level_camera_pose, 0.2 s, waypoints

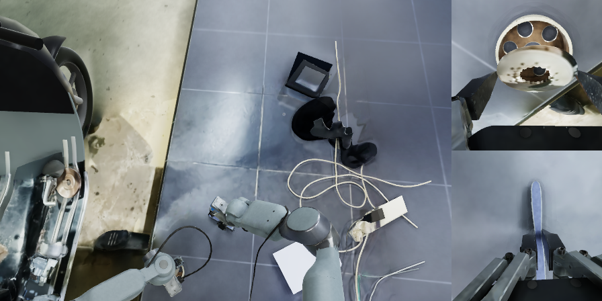R -46 1485 410, -24 96 16, 54 0 84, 10. L -246 1437 207, -8 99 12, -81 1 -58, 91. Camera 1670, -2 89 45, 100 2 0
R489871353476596516554500584010 L438859302492599512419501442091

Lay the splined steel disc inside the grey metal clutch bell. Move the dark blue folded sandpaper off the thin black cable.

R489871353476596516555500584003 L440860301492599512418500443084
